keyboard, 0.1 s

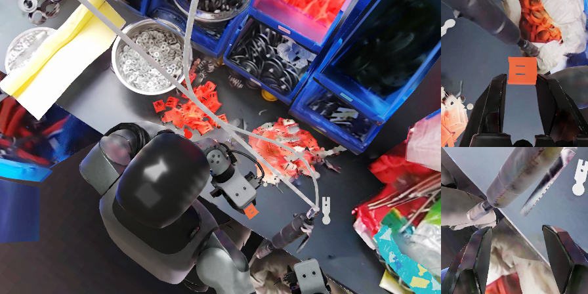R 177 1236 -77, -17 77 62, 96 -1 27, 42. L 59 1223 54, 47 64 -61, -78 -2 -63, 25. Camera 1324, 0 99 15, 100 0 0

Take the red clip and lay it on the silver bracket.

R> a11 r3 w5 i1 q2 L> x7
